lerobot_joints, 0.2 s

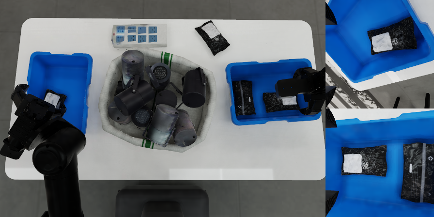R joints -41 -54 47 -77 35 8 82, 479 -455 128, 2 -16 -99, 99 11 0, 94. L joints -5 3 1 -112 94 -53 70, 465 379 163, 55 26 -79, 38 77 52, 94. Camera 300 8 874, 17 -1 -99, 1 -100 1
{"right_j1.pos": -40.7, "right_j2.pos": -54.1, "right_j3.pos": 46.9, "right_j4.pos": -77.2, "right_j5.pos": 34.7, "right_j6.pos": 8.3, "right_j7.pos": 81.6, "right_grip.pos": 100, "left_j1.pos": -5.0, "left_j2.pos": 2.8, "left_j3.pos": 1.3, "left_j4.pos": -112.2, "left_j5.pos": 94.3, "left_j6.pos": -53.2, "left_j7.pos": 69.6, "left_grip.pos": 100}

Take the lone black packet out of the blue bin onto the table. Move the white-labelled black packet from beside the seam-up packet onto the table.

{"right_j1.pos": -40.7, "right_j2.pos": -54.1, "right_j3.pos": 46.9, "right_j4.pos": -77.2, "right_j5.pos": 34.7, "right_j6.pos": 8.3, "right_j7.pos": 81.6, "right_grip.pos": 100, "left_j1.pos": -12.5, "left_j2.pos": 3.8, "left_j3.pos": 6.1, "left_j4.pos": -104.7, "left_j5.pos": 93.2, "left_j6.pos": -59.5, "left_j7.pos": 81.5, "left_grip.pos": 100}
